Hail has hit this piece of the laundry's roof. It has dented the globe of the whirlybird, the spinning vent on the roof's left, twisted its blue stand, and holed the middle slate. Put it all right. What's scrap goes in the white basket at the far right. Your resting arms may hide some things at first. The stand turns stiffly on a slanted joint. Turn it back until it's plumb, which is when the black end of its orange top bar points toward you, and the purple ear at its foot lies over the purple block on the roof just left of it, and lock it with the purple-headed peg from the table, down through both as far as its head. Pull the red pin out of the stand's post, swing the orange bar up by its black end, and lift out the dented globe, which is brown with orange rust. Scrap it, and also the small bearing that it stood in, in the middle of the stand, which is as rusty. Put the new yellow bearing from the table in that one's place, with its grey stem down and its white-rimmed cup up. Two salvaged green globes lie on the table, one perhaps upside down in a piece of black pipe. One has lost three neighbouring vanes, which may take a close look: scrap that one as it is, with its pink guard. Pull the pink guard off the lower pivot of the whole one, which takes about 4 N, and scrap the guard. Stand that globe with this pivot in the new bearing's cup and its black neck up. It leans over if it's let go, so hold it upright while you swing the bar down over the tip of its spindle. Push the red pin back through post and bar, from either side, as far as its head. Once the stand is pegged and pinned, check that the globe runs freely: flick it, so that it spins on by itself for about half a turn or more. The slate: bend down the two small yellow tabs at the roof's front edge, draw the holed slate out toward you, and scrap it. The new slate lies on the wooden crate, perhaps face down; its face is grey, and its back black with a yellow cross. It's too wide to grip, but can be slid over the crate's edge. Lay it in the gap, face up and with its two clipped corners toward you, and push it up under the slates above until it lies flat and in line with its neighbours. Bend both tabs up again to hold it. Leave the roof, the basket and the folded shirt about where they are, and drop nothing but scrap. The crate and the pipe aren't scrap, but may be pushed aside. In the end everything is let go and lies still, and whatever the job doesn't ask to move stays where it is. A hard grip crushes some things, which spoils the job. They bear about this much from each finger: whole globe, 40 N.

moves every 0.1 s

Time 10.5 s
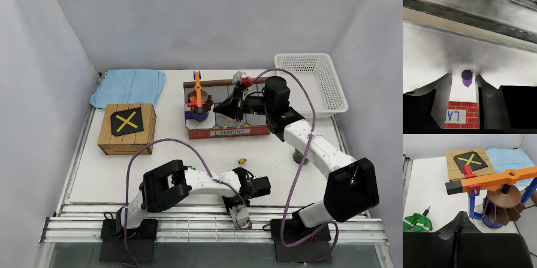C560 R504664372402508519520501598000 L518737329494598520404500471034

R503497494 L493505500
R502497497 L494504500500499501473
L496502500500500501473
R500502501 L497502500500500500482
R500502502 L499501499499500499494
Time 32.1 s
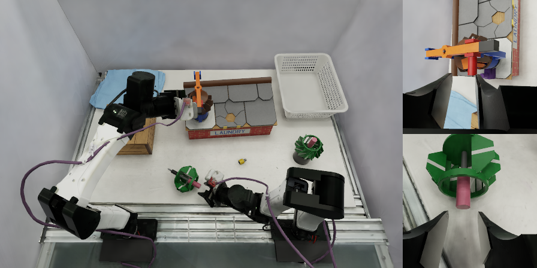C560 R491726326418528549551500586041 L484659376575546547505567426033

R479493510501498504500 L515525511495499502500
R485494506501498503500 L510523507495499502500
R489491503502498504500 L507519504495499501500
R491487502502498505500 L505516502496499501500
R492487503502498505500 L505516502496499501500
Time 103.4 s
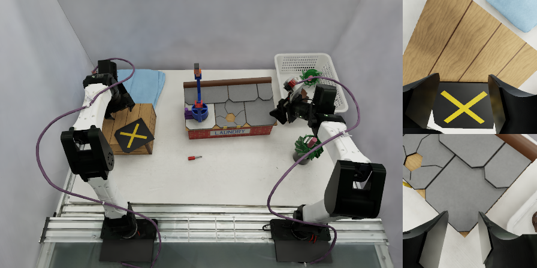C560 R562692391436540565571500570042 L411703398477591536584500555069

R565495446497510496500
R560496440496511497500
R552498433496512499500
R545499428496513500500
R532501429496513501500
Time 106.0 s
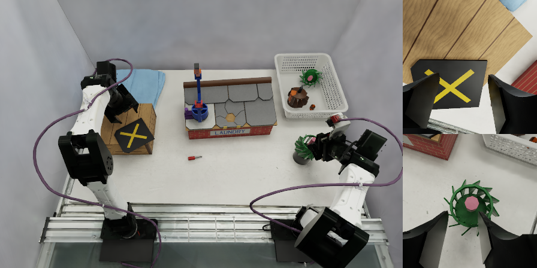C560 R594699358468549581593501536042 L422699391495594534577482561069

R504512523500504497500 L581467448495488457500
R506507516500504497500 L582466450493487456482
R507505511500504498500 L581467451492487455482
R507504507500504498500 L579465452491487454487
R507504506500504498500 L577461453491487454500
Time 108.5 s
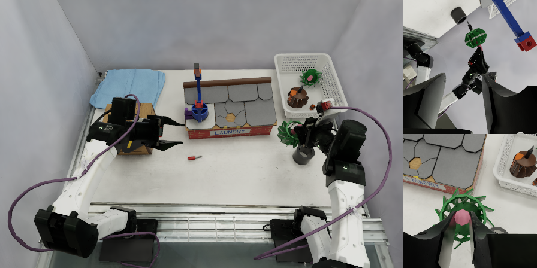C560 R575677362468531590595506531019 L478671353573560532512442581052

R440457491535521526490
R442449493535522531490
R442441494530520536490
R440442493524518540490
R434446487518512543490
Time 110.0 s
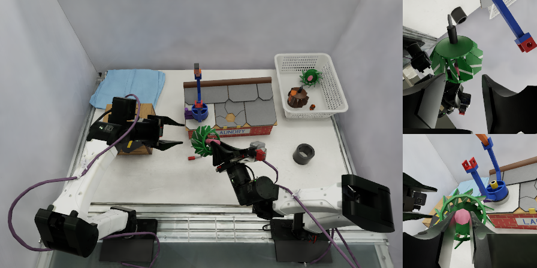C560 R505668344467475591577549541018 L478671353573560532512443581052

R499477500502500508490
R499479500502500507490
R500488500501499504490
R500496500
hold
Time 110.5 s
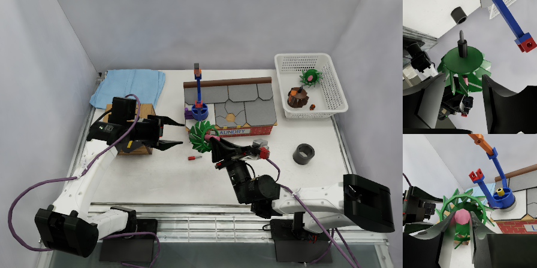C560 R505662344469472591573554542018 L478671353573560532512443581052

hold
hold
hold
R499503500
R498503499
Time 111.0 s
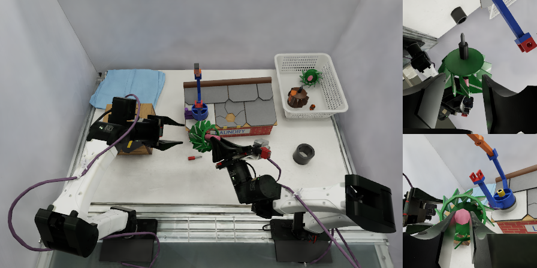C560 R505662344469471591572554542018 L478671353573560532512443581052

R498503499
R498502499
hold
hold
hold
L508507506500498499500
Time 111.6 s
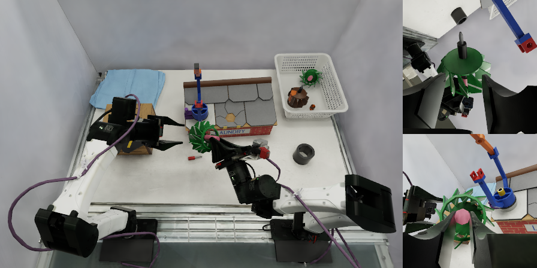C560 R505662344468472590573554543018 L478671353573560532512443581052

L517514512499497497500
L522520514499497497500
L522522515499497498500
L517516514500497498500
L513510511502498498500
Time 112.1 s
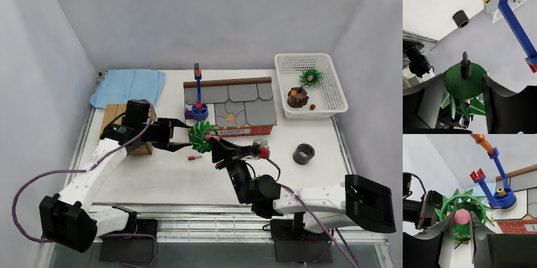C560 R505662344468472590573554543018 L485678355573561530512446583052

L508505508
L504503506
L502502505
L502502503
L501502502
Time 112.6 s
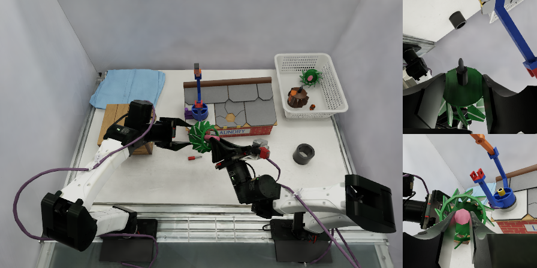C560 R505662344468472590573554543018 L486679357574560532510444582052

hold
L500500501500500500460
L500501500499500500460
L500501499499500500467
L500500499499500500492
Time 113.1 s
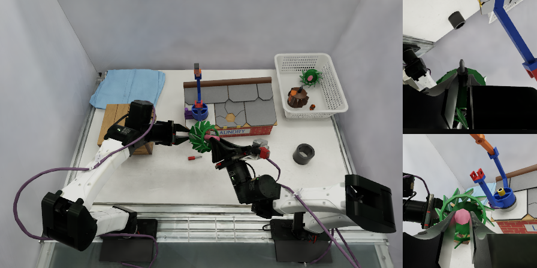C560 R505662344468472590573554543018 L486679357574559532510444582015

L500500499500500500492
L500500499500500500493
hold
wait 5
R507497497500501499490 L496502502
R513494494500501498490 L493504504
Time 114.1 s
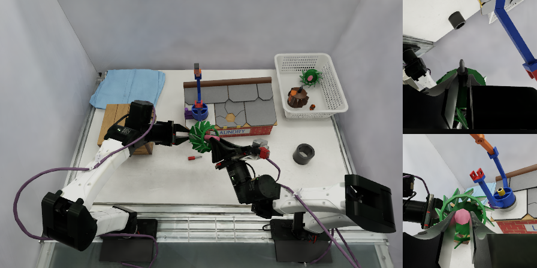C560 R505662344468472590573554543018 L486680357574560532509444583015

R519489490 L490507506
R525485487 L488509508
R530481487500503500490 L483512513
R533478487500504501490 L478517519501496504490
R532479489499504502490 L476519522501494505490
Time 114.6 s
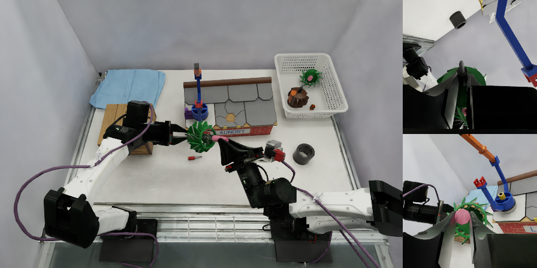C560 R512653338467469589569556545018 L483683359575559530509446583015

R523490490499503498490 L485512513501499503490
R510505495498503493490 L491504507
R502512498498503490490 L494500505
R499515500498502489490 L496498502
R499514501498502490490 L498496501
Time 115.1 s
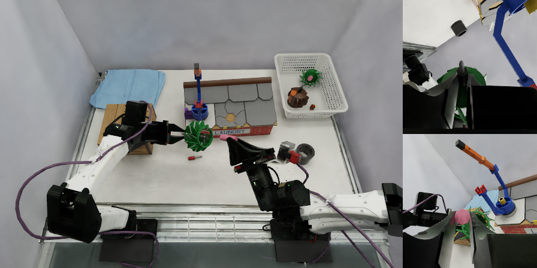C560 R517650336469468589568558544018 L481686361573561531510446583015

R499513501498502491490 L498496501
R500511500499502492490 L498496501
R500509500499501494490 L498496501
R500506500499501495490 L499496500
R500505500 L501496499
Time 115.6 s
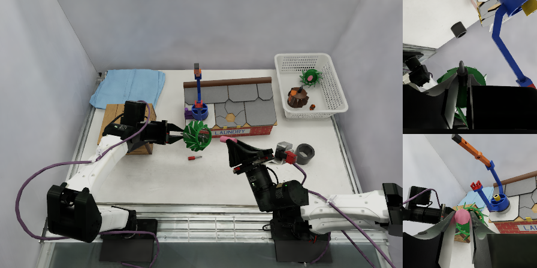C560 R517652336468471590572554543018 L480686361572561532510445583015

R500503500 L502496499
L502496500
L501496500
L501496501
L501496501
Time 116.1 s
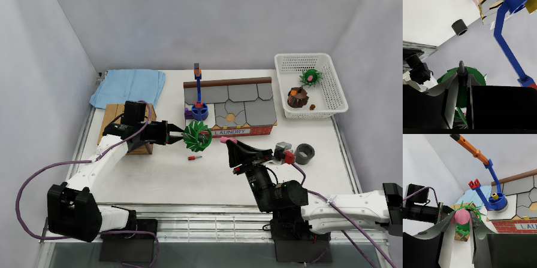C560 R517653336468472591573553542018 L480686361573561530511445583015

L500496501
L500497501
hold
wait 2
R507511512495503497490 L498496504509503502490
R514523523490507493490 L496492507517507505490
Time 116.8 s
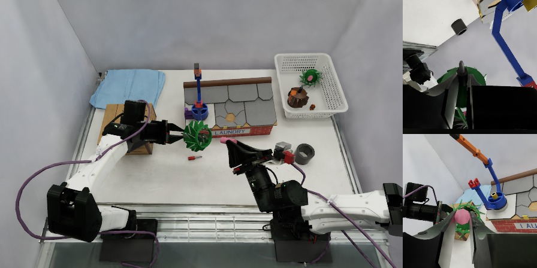C560 R517654337469474591575553541018 L480685361573560531512443582015

R532533541483514488490 L492487513529511508490
R545537553479519485490 L490482518538514510490
R554535557477522483490 L489482520543516511490
R557536555475522482490 L489483520545517512490
R558538551473521482490 L489483519545518513490
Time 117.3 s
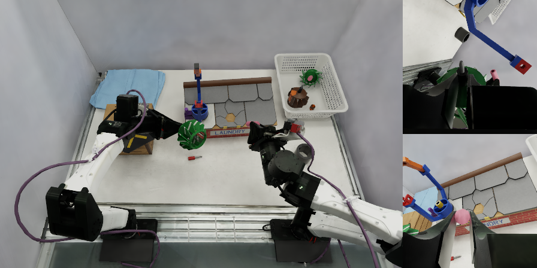C560 R540663358498498600590544502018 L476680366574553542529419551015

R559538549472521483490 L489484519546519513490
R562535547471520486490 L490484519546519514490
R563532546471520489490 L490486520546519514490
R564529546473518493490 L491487520546518514490
R564521546476518496490 L491487520546518514490
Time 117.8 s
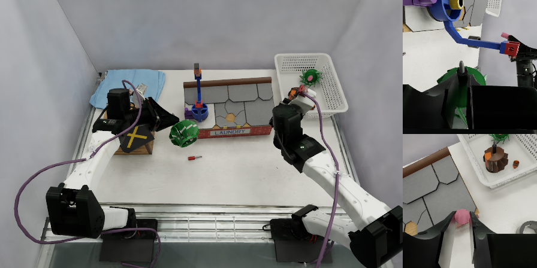C560 R567676378532531590590520461018 L472676372577541549547412501015

R563520549480516499490 L491486521547518513490
R562520551482515501490 L491486521547518513490
R562523552485513502490 L492485522547517513490
R562522553487512502490 L493483522547517513490
R561524553491511503490 L494479523548516512490
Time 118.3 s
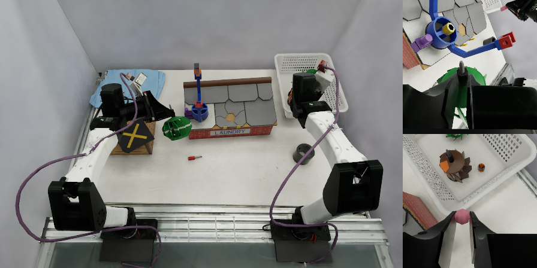C560 R591686396549550572579509440018 L469674378582528549552427455015

R561525554493510503490 L494477524548516512490
R560529553495509503490 L495474526548515511490
R560531554497508502490 L496472526548516510490
R554531549499507502490 L499469529546515509490
R549530545501506501490 L500467531545514508490
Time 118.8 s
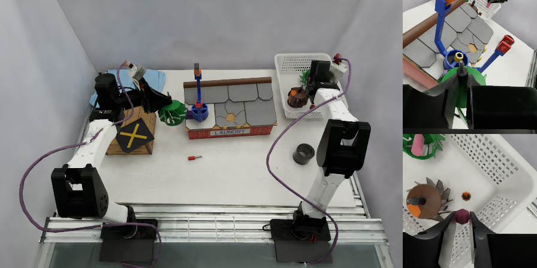C560 R616705416555561557570503428018 L467665388590511542543469415015

R537519536503505500490 L512470530538510507490
R529508531505504499490 L523474528532508505490
R519496522506503499490 L536486519521504503490
R513487517507502499490 L545494513513501501490
R511485512507502498490 L546502508508499500490
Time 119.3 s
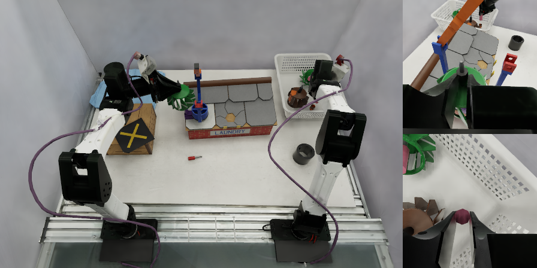C560 R622713422556563554568503426018 L476659394595504532532495406015

R511486510507502498490 L542505510505495500490
R511487509506502498490 L533509512504494500490
R510488509506502498490 L527512513502493500490
R510489508505502499490 L520514512502493500490
R507491506504502499490 L517517511501494500490
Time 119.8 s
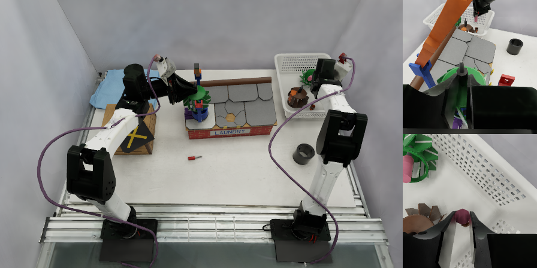C560 R624710424557560556567505426018 L490661393595503530530498405015

R504496504 L511514509501494500490
L506513508501494500490
R500504499 L502511508500494500490
R499504499 L501510507500494500490
L501510507500494500490
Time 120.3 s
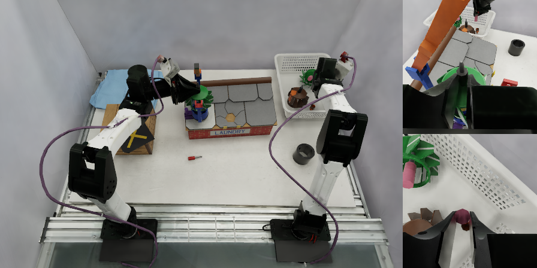C560 R625709425557559556567506426018 L492662394595503530530499405015

L502510506500495500490
L502509505500495500490
L501505504500497500490
L500502503
L499500502
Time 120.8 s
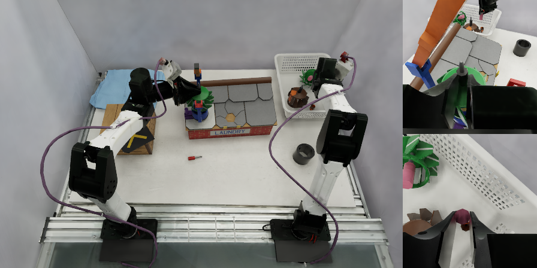C560 R625709425558559556566506425018 L493665395594503534534499406015

hold
hold
hold
hold
R500500499500500500524 L500504499499500501490
R500500499500500500524 L500508499499499502490
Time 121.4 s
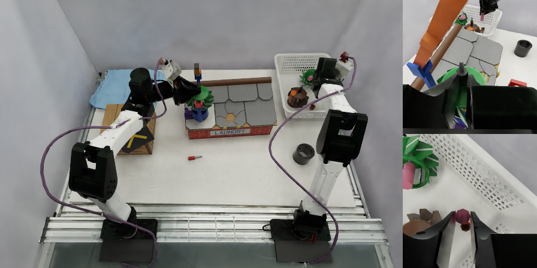C560 R626709425558559556566506425030 L493665396594503535535500406015

R500500499500500500520 L500508499
L500507500
R490487495500496500500 L500503499
R479474492500492500500 L500503499
R461455490505479498500 L500505499
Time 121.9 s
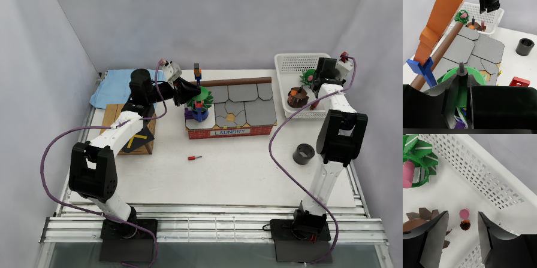C560 R625709424557560556567505426041 L492666396593503536536500407015

R442436488510467497500 L500508499
R430428489515458495500 L500512499
R428425496521454494500 L500514499
R428434498522453492500 L501510500
R427447495520453491500 L501504500
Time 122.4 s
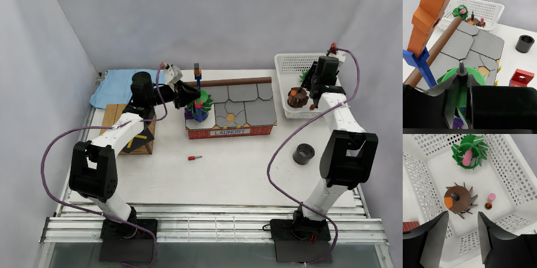C560 R603687419530548583592510461041 L492670395593505536536499407015

R424451493520452490495
R421449491521452490495
R419444487523452489500
R418442484524453489500
R417443480524452489500
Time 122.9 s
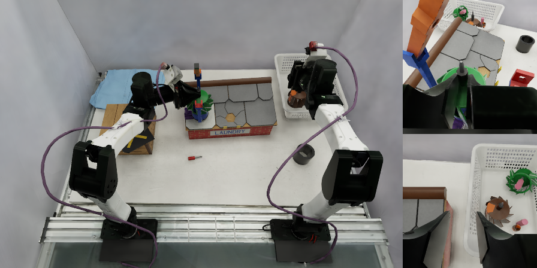C560 R581674417493531595600505506037 L492670395593505536536499407015

R417446477524452489500
R418450474523453488500
R418452470523453488500
R418450467523453489500
R420444465525453489500
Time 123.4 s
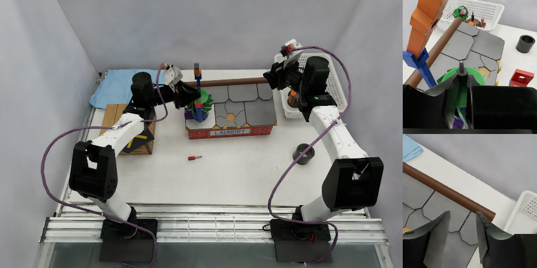C560 R551660410444516582581488557037 L492670395593504536536500407015

R422440463527453491500
R424446461525453491500
R426460459522453491500
R429471459520453491500
R432481458518454491500
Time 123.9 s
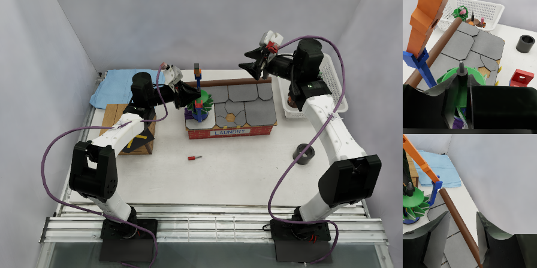C560 R525638401412502547542461582037 L492670395593504536536500407015

R435484457517454492500
R439486458516458494500
R443488460514462496500
R453496468509472497500
R462501476505480498500
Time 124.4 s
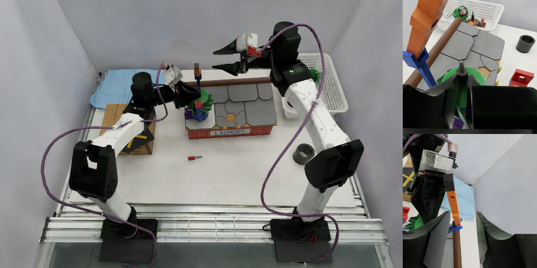C560 R502629391400502508505443582037 L492670395593504536536500407015

R478506484501487498500
R489507489500491499500
R495507491499494499500
R497506492499494499500
R497506492499495499500
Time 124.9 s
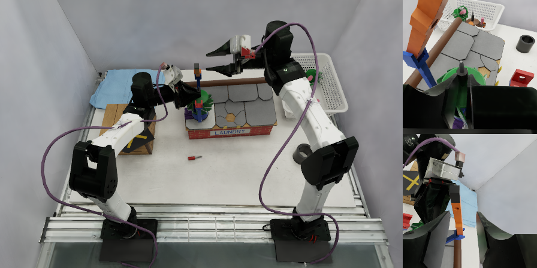C560 R499630389400502503501442582037 L492670395593504536536500407015

R497506492499495499500
R497505493499495499500
R497505495499496499500
R498504497
R498503499
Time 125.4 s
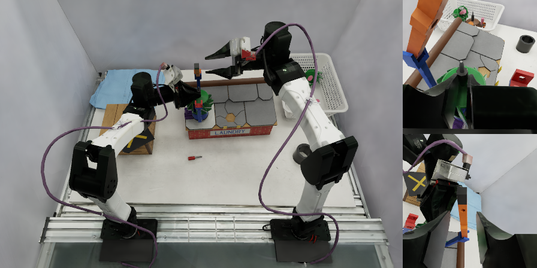C560 R498631388400503498497443582037 L492670395593504536536500407015

hold
hold
R500498500
R501498500
R501498500
R500498500
R501498500
R501498500
R500498500
R500498500
R500498500
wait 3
R491499500
R481500501500501500500
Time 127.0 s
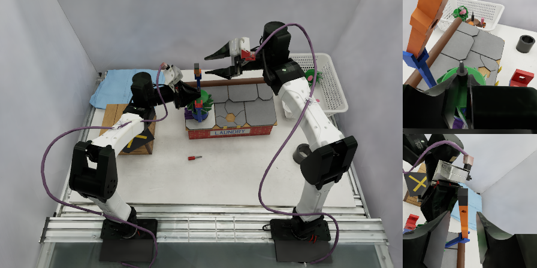C560 R497631387400503497496442582037 L492670395593504536536500407015

R477500501
R476505503
R483508506498502500500
R487508507498502500500
R492506506498502500500
